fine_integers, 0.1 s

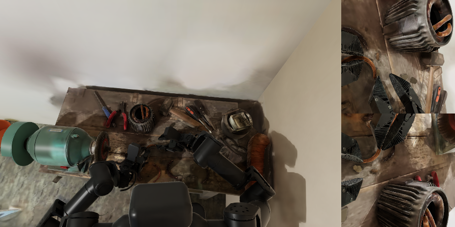R 417 22 34, 24 68 -69, 94 -34 0, 30. L 381 89 35, 66 -29 -70, -39 -92 1, 8. Camera 62 -35 1154, 42 -1 -91, -3 -100 0
41683,2151,3415,-20757,-14596,-8848,2991,38082,8901,3460,26993,-5471,11347,797

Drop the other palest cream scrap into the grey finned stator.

41629,2725,2059,-20773,-14588,-8808,3040,35935,11324,4722,26942,-5716,11329,0
